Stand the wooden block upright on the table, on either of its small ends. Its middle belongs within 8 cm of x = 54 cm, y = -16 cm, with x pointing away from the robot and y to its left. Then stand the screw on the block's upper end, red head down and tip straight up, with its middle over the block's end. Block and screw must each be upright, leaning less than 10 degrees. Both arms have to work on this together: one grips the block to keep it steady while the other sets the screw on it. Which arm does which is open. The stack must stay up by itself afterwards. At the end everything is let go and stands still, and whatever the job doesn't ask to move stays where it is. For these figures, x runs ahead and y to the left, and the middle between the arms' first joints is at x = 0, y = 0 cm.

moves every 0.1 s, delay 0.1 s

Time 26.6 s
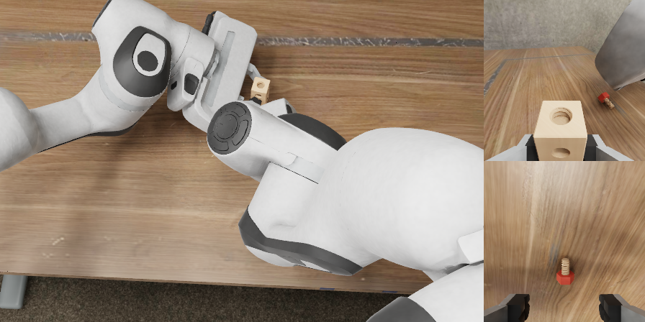C569 R531735331545589509480500598056e548602258 L511731366583550478474500403027e408659286

R506512501
R512525502500501500500
R516534503
R514532503
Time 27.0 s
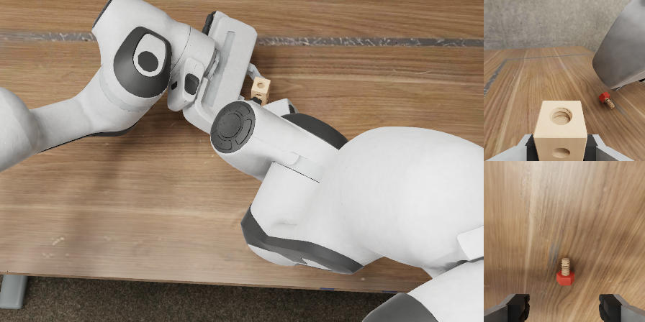C569 R533738331544589508481501598056e548603259 L511731366583551478475500403027e408659286

R513531504
R510527506502501499500
R508525507503501499500
R507523507503501499500
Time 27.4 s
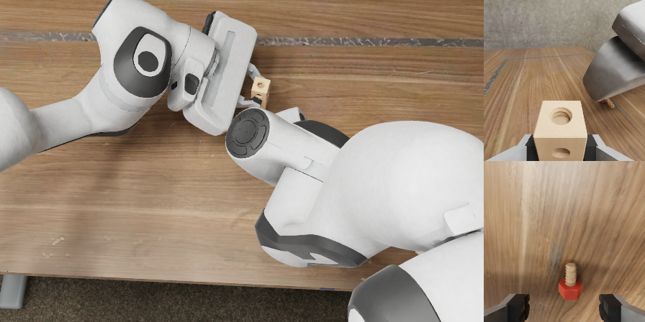C569 R537746331545589506482502598056e548607264 L511731366583551478475500403027e408659286

R506520506
R506518506
R505516505
R505516505
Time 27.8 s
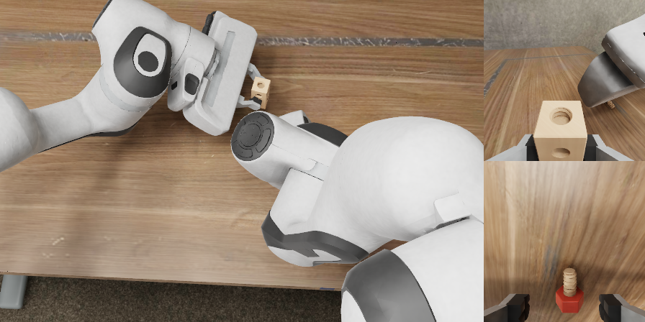C569 R538749332545589506482502598056e547609266 L511731366583551478475500403027e408659286

R505516505
R504515504
R503512504
R502509503
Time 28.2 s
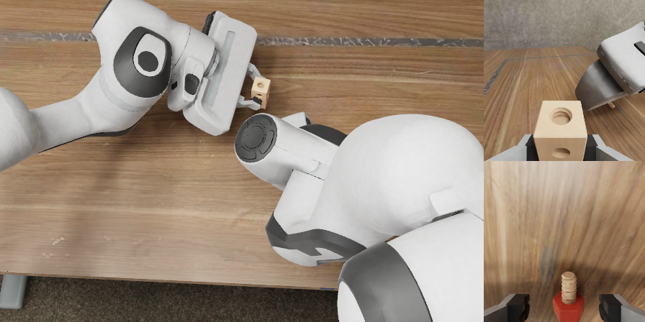C569 R539751332545589506482502598056e547611267 L512731366584550478475500403027e408659286

R501507503
R501507503
R501507503
R501506502
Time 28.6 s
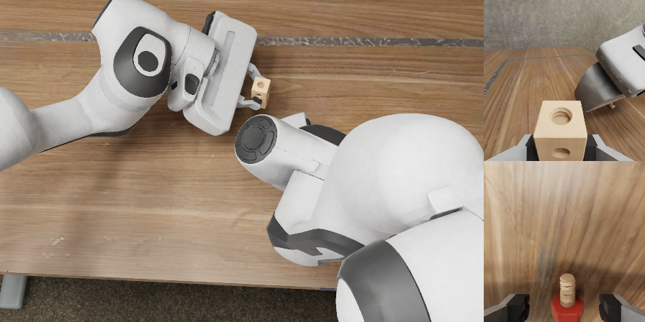C569 R539752333545589507482501598056e547611268 L512730366584550478475500403027e408659286

R501505502
R501502501
hold
hold
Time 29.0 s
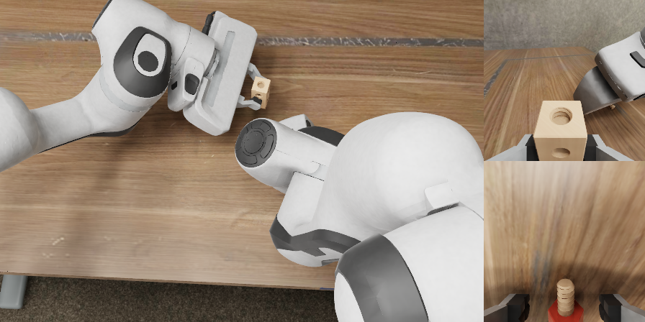C569 R540753333545589508482500598056e547612269 L512730366584550478475500403027e408659286

hold
hold
hold
R499499499499500500464
R500499499499500500464
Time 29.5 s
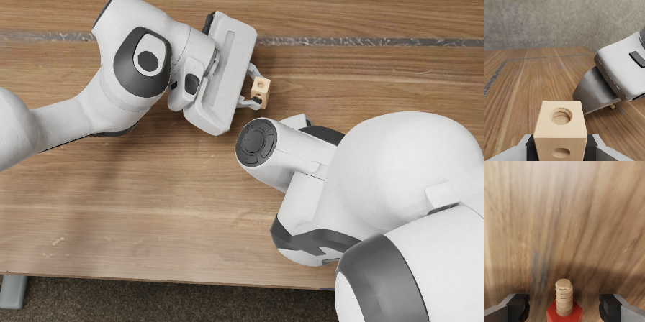C569 R539753333545589508482500598033e547612269 L512730366584550478475500403027e408659286

R501499499499500499480
R501499499499500499495
R501498499499500499495
R501498499499500499495
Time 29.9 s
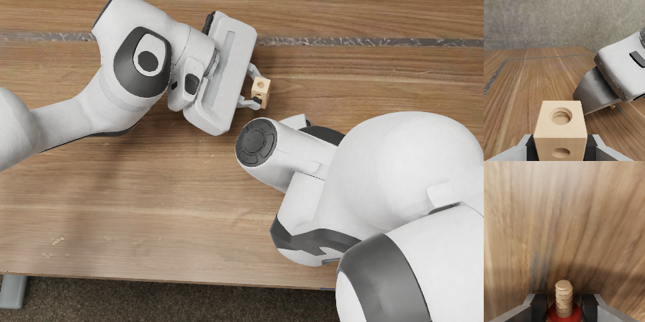C569 R539753333545589508482500598025e547612269 L512730366584550478475500403027e408659286

R501495499499500499505
R501491499 Le497506499
R501482500498502506500 Le497507499
R501474500497503512500
R503468499496505520500
R505465498497505525500
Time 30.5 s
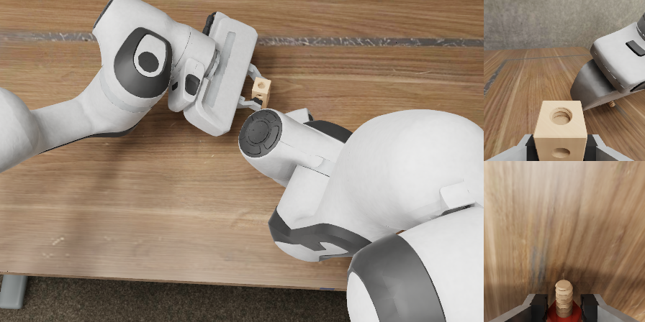C569 R539748335535593504486501599025e553609267 L512731366584550478474500403027e408660285

R507465496497506527500 L498499501
R509467495498506528500 L498499501
R509471495498506528500
R509474496499506528500
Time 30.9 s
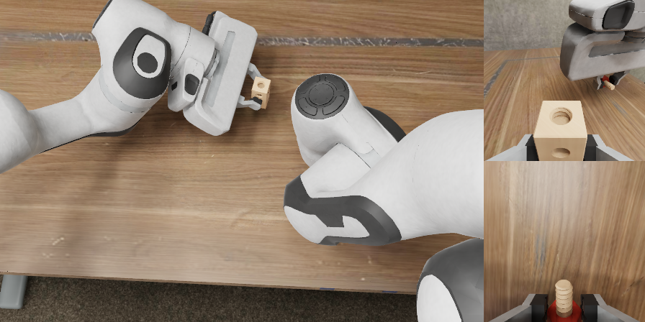C569 R541740336512599499492502600025e563604263 L511730366584550478475500403027e407661285

R509478497500505528500
R510481498501505527500
R511484500502506527500
R512486501502506527500
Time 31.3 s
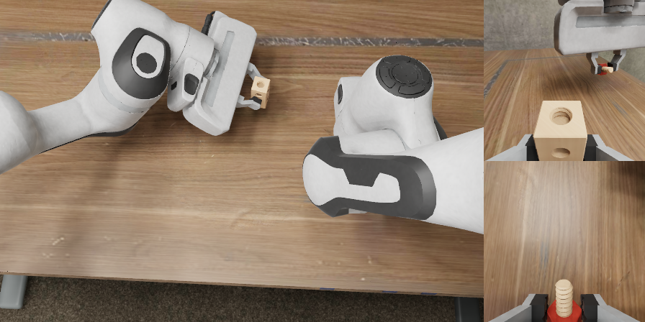C569 R544733337483598497498503600025e575602259 L511730366584550478475500403027e407661285

R512489503503507527500
R511493504503507527500
R509497505502506527500 L506503495
R507499505502506528500 L512505491
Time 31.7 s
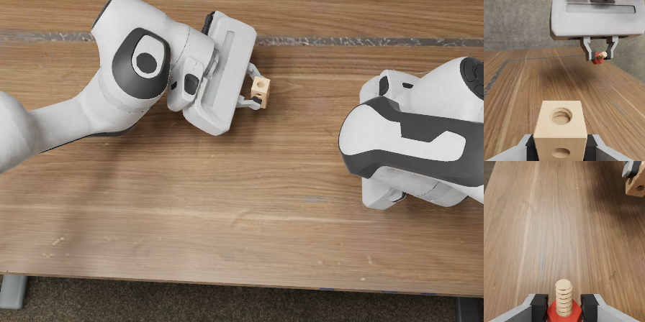C569 R549729338455589502506501600025e589603255 L512731366584550478475500403027e407661285

R504500507502506529500 L524508483
R503500510503506530500 L534511478
R501501510503505523500 L529510481
R499502511503505523500 L531510480
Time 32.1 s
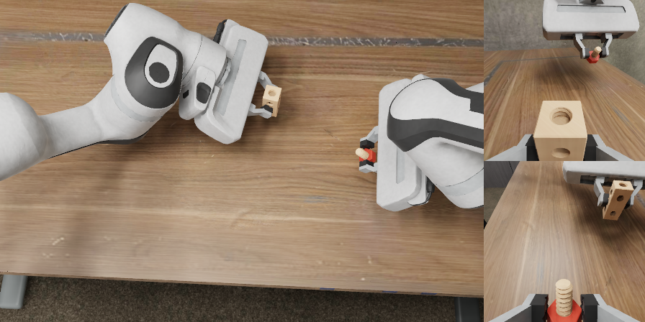C569 R551728339437577506511501599025e601608254 L519732361584549477474499403027e409662286

R497502511504506524500 L531510479
R496501510503505520500 L522509484
R497502510504505522500 L525510481
R497502510504506524500 L528512479
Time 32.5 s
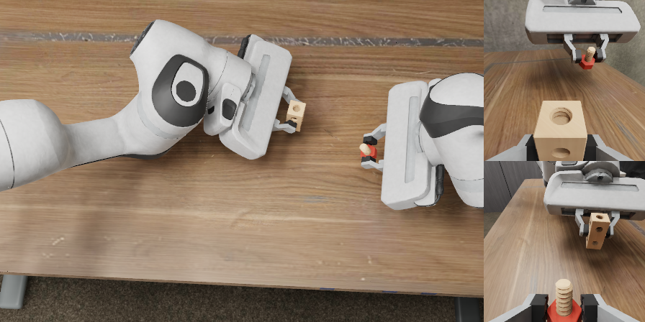C569 R551728341423563512515501599025e614617252 L529734355584549477474500403027e412663287

R496502509504505520500 L521511483
R495503509504506522500 L524514481
R494504508505506522500 L523516482
R493503508504505520500 L520516484
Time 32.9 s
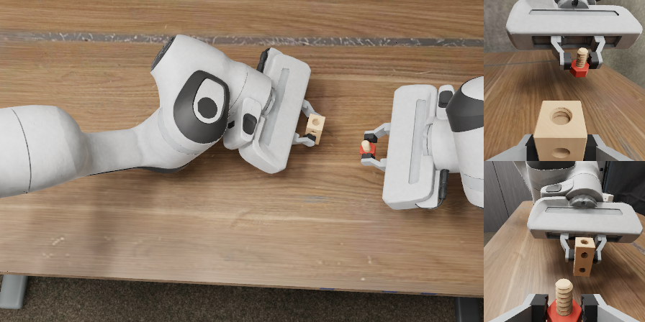C569 R551728342415550516519500598025e622625251 L536736350584549477474500403027e415664288

R493503507504505519500 L517520487
R492503507504505518500 L512521490
R492503507504505516500 L508522493
R493503506503504514500 L506520495
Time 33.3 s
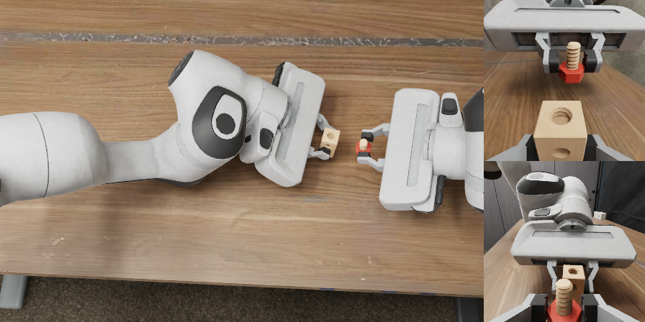C569 R549729343408534521522500597025e630635250 L542741346584549477474499403027e418666289

R494503505503504512500 L505518496
R495502504502504510500 L504516498
R496501503502503508500 L502515500e510500502
R497501502501502506500 L501515501e509500502
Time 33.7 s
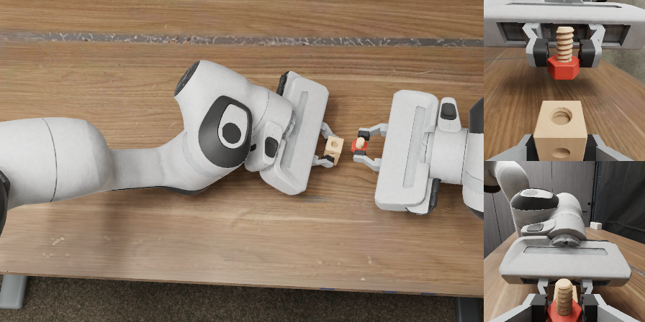C569 R548729344407528523524500597025e632641249 L543744345584549477475498403027e419668290

R498501502501502504500 L500516503
R498502502500502503500 L500514504
R498502501500501503500 L499512504
R498502500 L500509504
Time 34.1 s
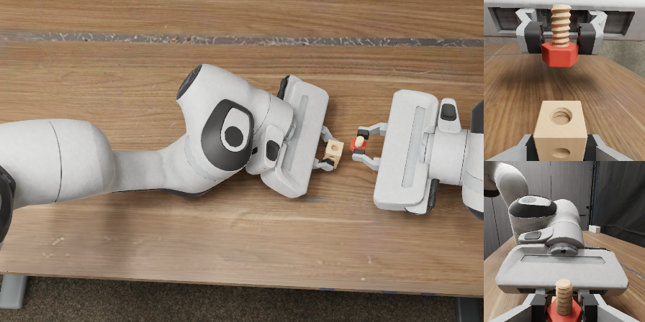C569 R548729344406525524525500597025e633642249 L543746344584550477475498403027e420669290

R499502500 L500507503
R500503500 L500507503
R501503500 L500506503
R501503499 L500505503
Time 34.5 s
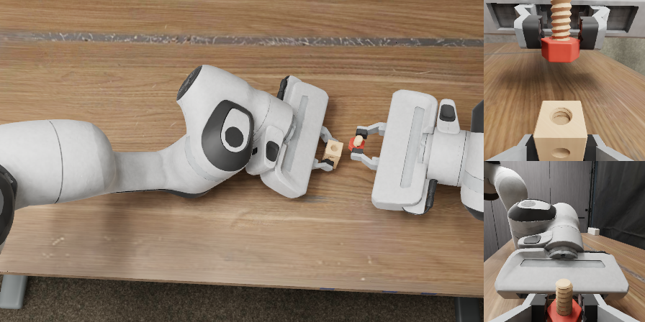C569 R548729345406523525526500597025e633643249 L543747345584550478475499403027e420669290

R501502499 L500503502
L499502501
L499502500
L498502500
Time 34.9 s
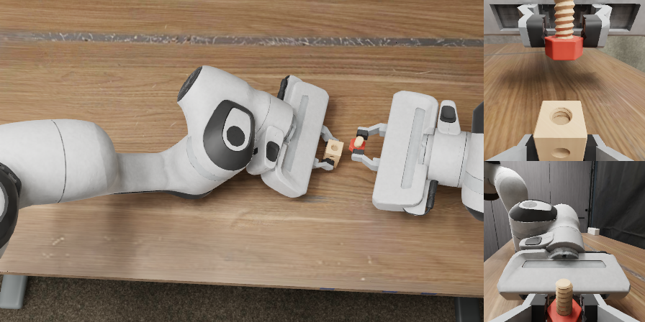C569 R548729344406523525526501597025e633644249 L544747345584549478475500403027e421669290

L498502500
R492502502 L499501499
R485504505 L500500499
R486504505
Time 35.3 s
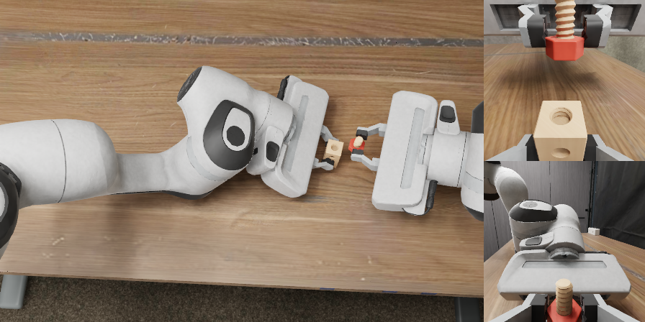C569 R547729344406523524525501597025e633644250 L544747345584549478475500403027e421669290

R486507506
R488510507
R489512507
R492510506500503499500
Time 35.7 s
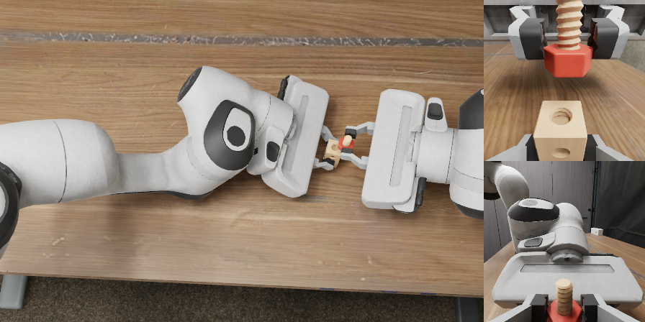C569 R543731345405523523523501597026e632645252 L544747345584549478475500403027e421669290

R494511505500503499500
R496511504
R497512504
R497512504
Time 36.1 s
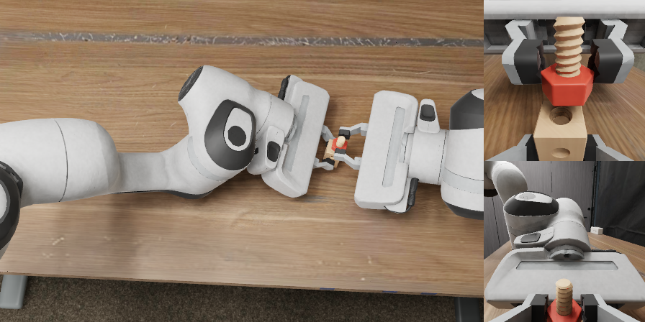C569 R541733346406523523524501597026e632647254 L544747345584550478475500403027e422669290

R497512505
R497509504
R498507504
R499505504
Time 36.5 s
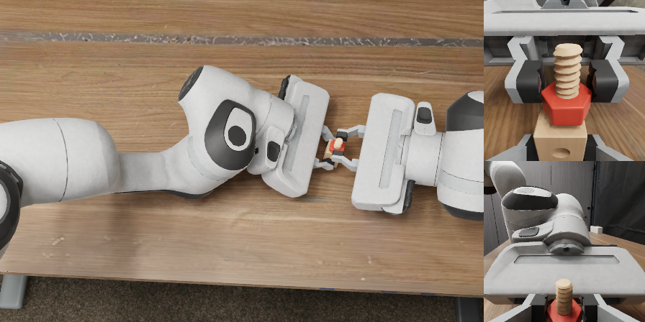C569 R540735346405523523524501597025e632649255 L544747345584550478475500403027e422668290

R499504503
R500503503
R499503503
R499502502
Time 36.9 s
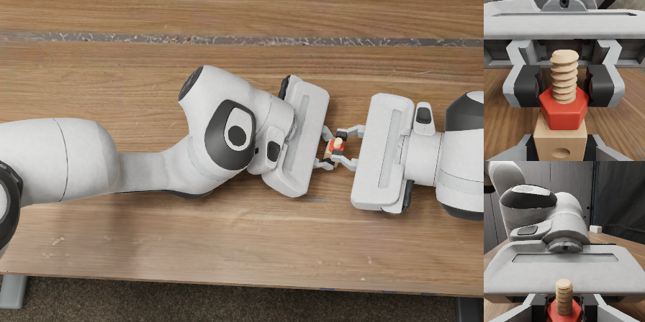C569 R541736347406523524525501597025e632650255 L544747345584550478475500403027e422668290

R499501502
hold
hold
hold
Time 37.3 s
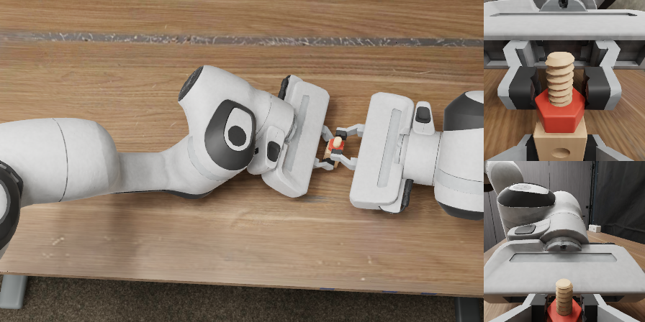C569 R540736347406524525526501597025e632650255 L544747345584550478475500403027e422668290

hold
hold
hold
R500501499500500499531
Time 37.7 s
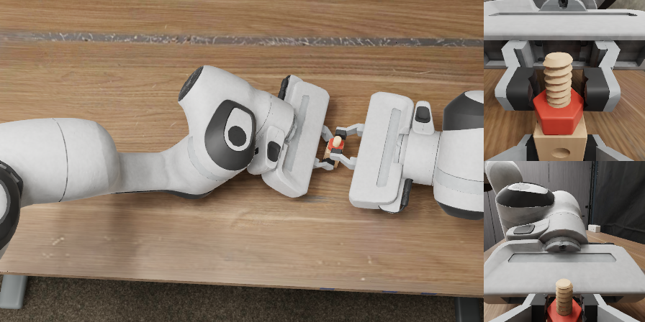C569 R540736347406524525526501597025e632650255 L544747345584550478475500403027e422668290

R500501499500500499531
R500500498500499500522
R499498498
R512490494
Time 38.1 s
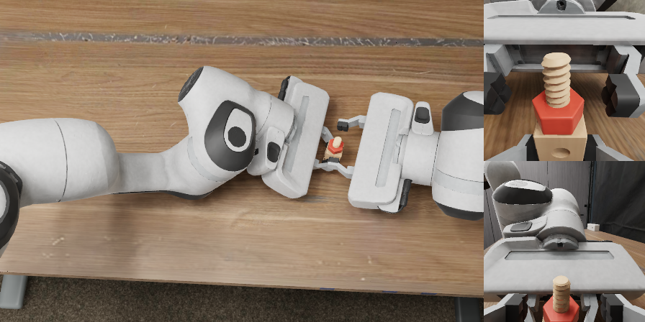C569 R540736347407525526527501596055e632650255 L544747345584550478475500403027e421668290

R522485492
R525483491
R534468487
R539454483
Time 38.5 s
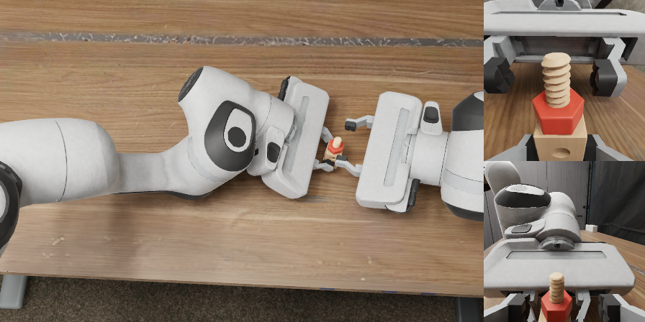C569 R546734347407523527528500596055e633648252 L544747345584550478475500403027e421668290

R530459484
R519470485498497498500
R507484487497497498500
R499492489497496499500
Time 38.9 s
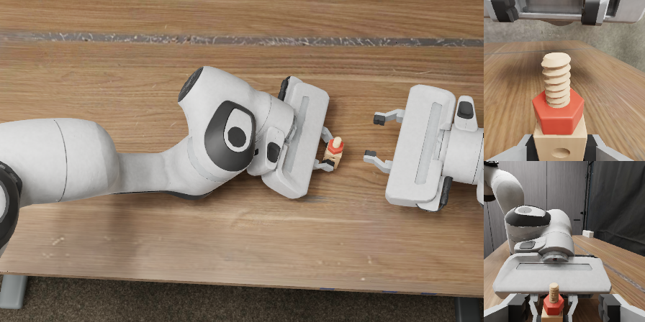C569 R554725346407523528528498596055e634641245 L544747345584550478475500403027e421668290

R497494492497497500500
R499494494497497500500
R501495495498498499500
R502496497
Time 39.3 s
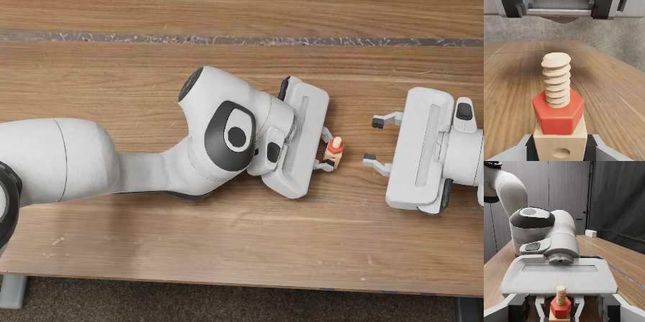C569 R553724344406524525526500597055e634639245 L544747345584550478475500403027e421668290

R502497498
R501498499
hold
hold
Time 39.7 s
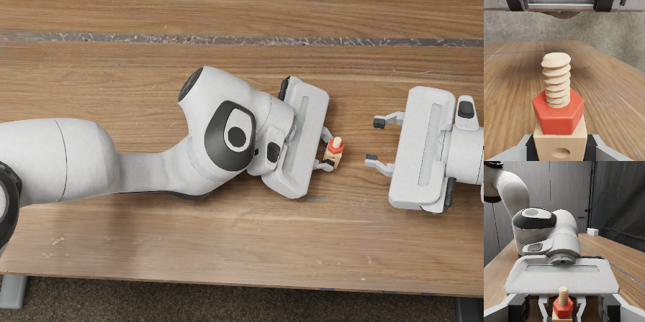C569 R553724343406525525525500597055e633638245 L544747345584550478475500403027e421668290

hold
L499500501500500499529
L499500501500500499529
L500499501500501499523
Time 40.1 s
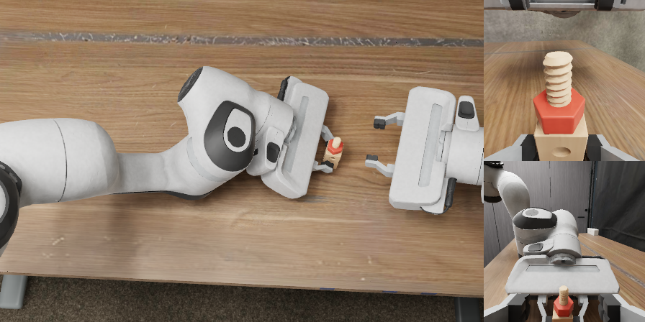C569 R553724343406525525526500597055e633637245 L542748345583551478475499403055e421668290

L503496501
L493486503
L482478506
L468464509
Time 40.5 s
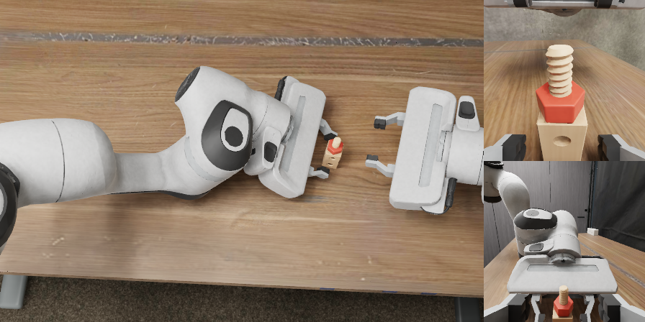C569 R553724343406525525526500597055e633637245 L542747346584550478475499403056e419667290

L457453510
L465461504
L478474498
L492487492
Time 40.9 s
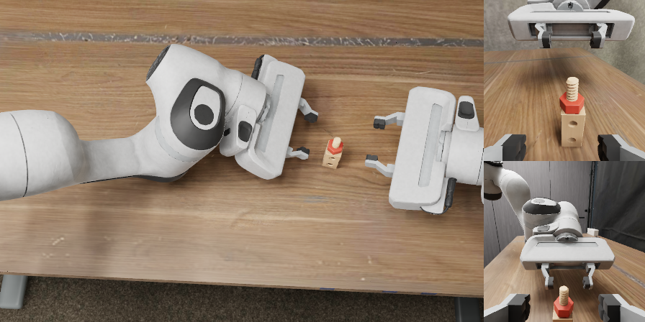C569 R553724343406525525526500597055e633638245 L530736351585549479475501403056e412663287

L502494490
L505496491
L503496494
L502496498
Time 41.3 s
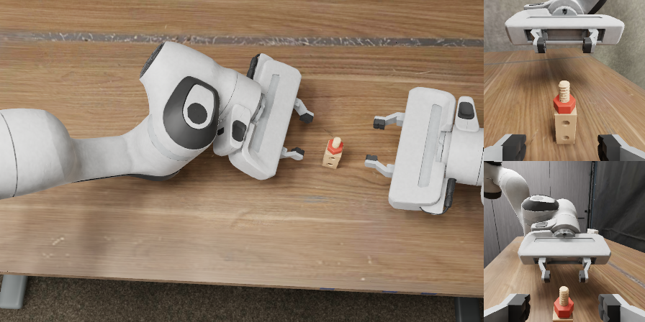C569 R553724343406524525526501597055e634638245 L531736349584549477474500404056e411661287

L501496500
L500497501
hold
hold
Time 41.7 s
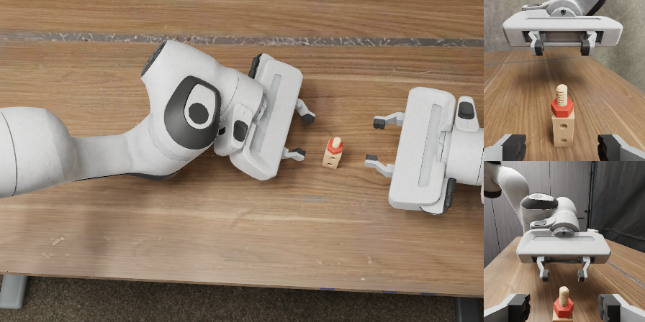C569 R553724343406524525526500597055e634638244 L531735349584550477474500404056e411660287

hold
L500502500
L500503500
L500503500
L500502501
L500502501
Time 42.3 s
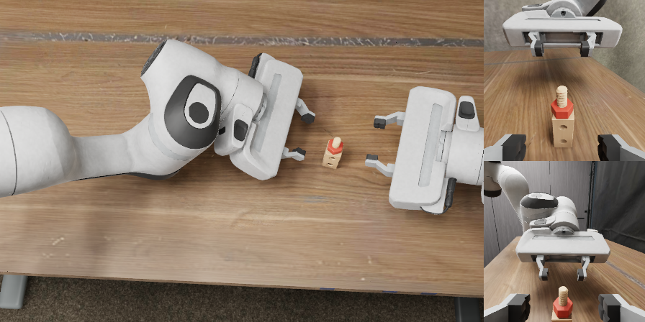C569 R553724343406524525526500597055e634638244 L531735348584550477474499404056e411659287

hold
hold
hold
hold
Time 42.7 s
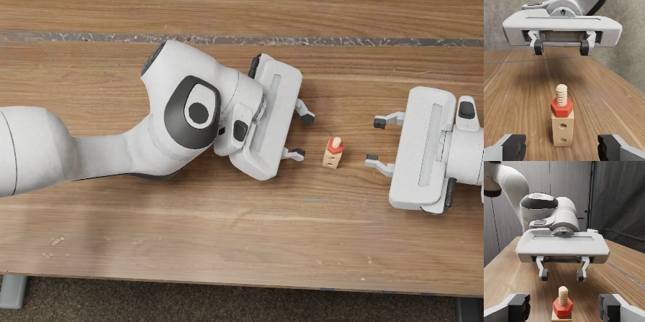C569 R553724343406524525526500597055e634638244 L531735348584550477474499404056e411660287

hold
hold
hold
hold
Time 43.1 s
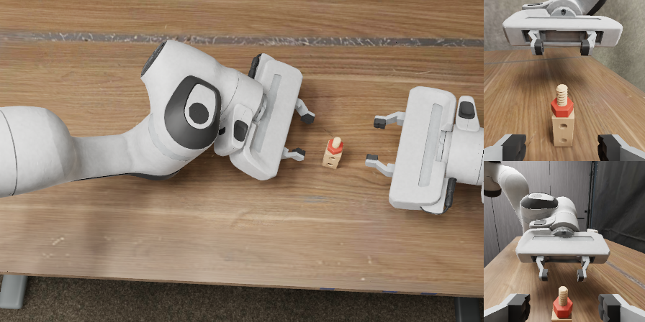C569 R553724343406524525526500597055e634638244 L531735348584550477474499403056e411660287

hold
hold
hold
hold
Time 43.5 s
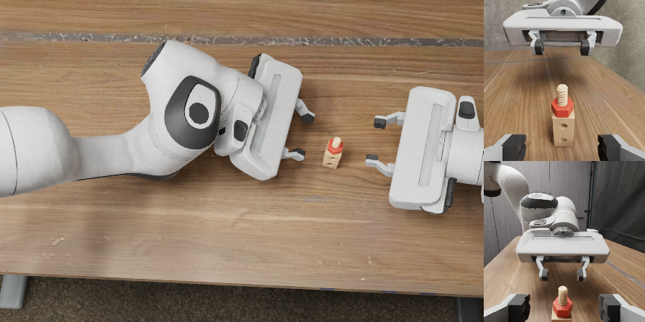C569 R553724344406524525526500597055e634638244 L531735348584550477474500403056e411660287

done
